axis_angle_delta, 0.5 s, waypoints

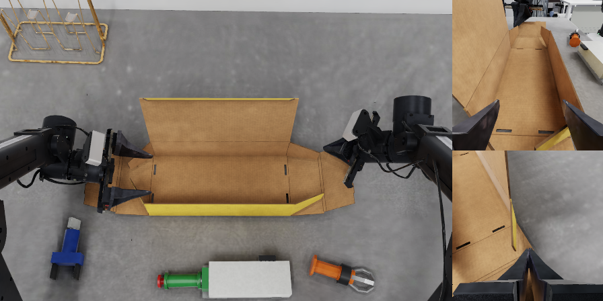R 408 -223 66, 32 65 -69, 88 -47 -2, 0. L 345 147 72, 2 -95 -32, -100 -2 -1, 74. Camera 1 -3 853, 45 -1 -89, 1 -100 1

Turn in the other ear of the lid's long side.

right position: -3.0 4.6 -0.9; rotation: 0.69 -0.72 -0.07 1.4
left position: 0.0 0.1 -0.5; rotation: 0.91 -0.41 -0.11 1.7; gripper: 7.5
